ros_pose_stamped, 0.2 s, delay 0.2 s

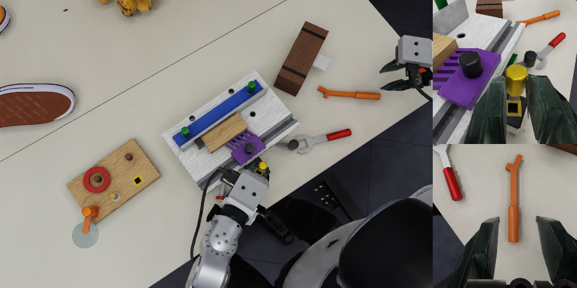R 206 -339 96, 37 43 -83, 74 -67 -2, 33. L 211 -19 99, 35 -86 -36, -92 -38 1, 15. Camera 164 128 771, 20 -15 -97, -59 -81 1
right_pose: {position: {x: 0.2063, y: -0.3387, z: 0.0964}, orientation: {x: -0.874, y: -0.387, z: -0.265, w: 0.127}}
right_gripper: {position: 0.0330}
left_pose: {position: {x: 0.2109, y: -0.0186, z: 0.0990}, orientation: {x: 0.687, y: -0.457, z: 0.467, w: 0.318}}
left_gripper: {position: 0.0154}

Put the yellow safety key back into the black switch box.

right_pose: {position: {x: 0.2063, y: -0.3388, z: 0.0963}, orientation: {x: -0.874, y: -0.388, z: -0.265, w: 0.127}}
right_gripper: {position: 0.0339}
left_pose: {position: {x: 0.2123, y: -0.0179, z: 0.0843}, orientation: {x: 0.680, y: -0.471, z: 0.460, w: 0.324}}
left_gripper: {position: 0.0000}
